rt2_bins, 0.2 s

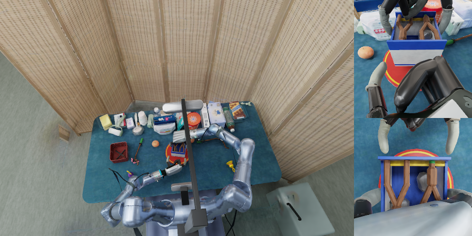R 408 -6 157, -34 6 -94, 21 98 -1, 94, tips -13 71 139, -18 153 143, -32 80 99, -43 85 79, -59 88 69. L 335 17 133, 85 -18 -50, -21 -98 -1, 99, tips 19 69 140, 28 158 142, 27 81 76, 46 85 70, 60 86 57. Camera -117 35 1324, 54 -3 -84, -8 -100 -2

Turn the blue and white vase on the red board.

0 128 128 128 128 128 128 135 128 128 128 128 128 128 128 128 128 128 128 128 128 128 128 128 128 128 128 128 128 0 128 128 128 128 128 128 128 128 128 128 128 128 128 128 128
